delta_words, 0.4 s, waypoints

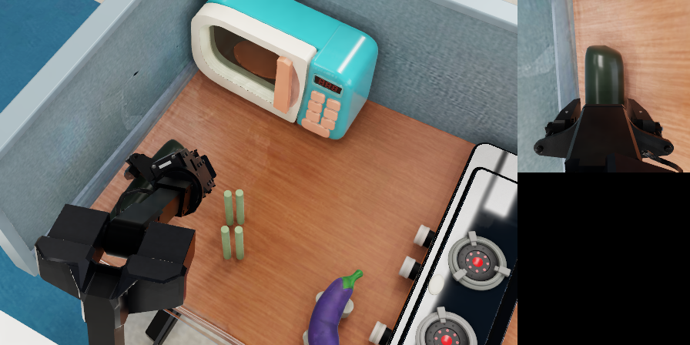R -136 827 439, -40 84 37, 71 54 -46, 56. Camera 857, 0 87 49, 100 0 0

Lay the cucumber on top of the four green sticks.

R left 2 up 3 near 1 tipnear 5 cw 1 tipright 7 open 1
